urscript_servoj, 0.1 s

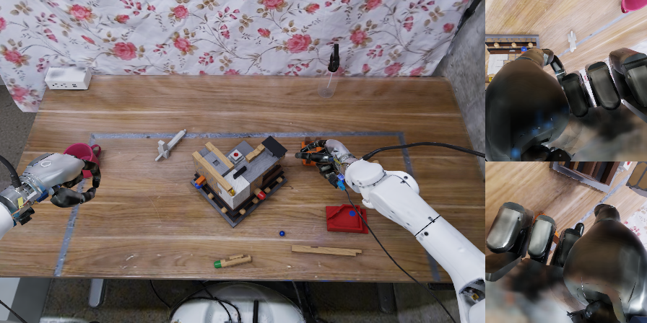R joints -11 -58 -57 -98 62 -41 -14, 658 -168 119, 27 85 -46, -63 52 58, 27, tips 1 -153 238, 2 -190 240, 9 -150 145, 31 -152 139, 49 -153 126. L joints 75 47 -34 -124 19 -11 -52, 465 331 266, 9 -34 -94, 100 6 7, 0, tips -25 169 216, -27 176 217, -17 159 128, 3 163 122, 21 171 111. Camera 109 -12 1041, 49 1 -87, 2 -100 0
servoj([-0.1889, -1.0088, -0.9959, -1.7163, 1.0846, -0.7208, -0.2523]) # right
rq_move(182) # right
set_thumb([0.001, -0.153, 0.238]) # right
set_index([0.002, -0.190, 0.240]) # right
set_middle([0.009, -0.150, 0.145]) # right
set_ring([0.031, -0.152, 0.139]) # right
set_little([0.049, -0.153, 0.126]) # right
servoj([1.3103, 0.8212, -0.5994, -2.1580, 0.3329, -0.1905, -0.9078]) # left
rq_move(255) # left
set_thumb([-0.025, 0.169, 0.216]) # left
set_index([-0.027, 0.176, 0.217]) # left
set_middle([-0.017, 0.159, 0.128]) # left
set_ring([0.003, 0.163, 0.122]) # left
set_little([0.021, 0.171, 0.111]) # left

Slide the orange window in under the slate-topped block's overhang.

servoj([-0.1685, -1.0053, -1.0332, -1.7118, 1.0015, -0.7030, -0.2276]) # right
rq_move(186) # right
servoj([1.3099, 0.8709, -0.6526, -2.0612, 0.2855, -0.2949, -0.9491]) # left
